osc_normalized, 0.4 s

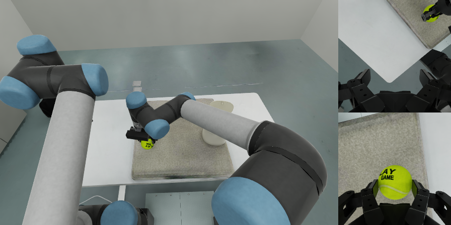R 336 182 126, -1 -1 -100, 19 98 -1, 58. L 316 396 358, 1 0 -100, -65 -76 -1, 85. Camera -98 50 854, 64 2 -77, -1 -100 -3

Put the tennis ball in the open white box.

[-0.002, 0.002, -0.002, 0.000, 0.000, 0.000, 0.58, 0.000, 0.000, 0.000, 0.000, 0.000, 0.000, -1.00]
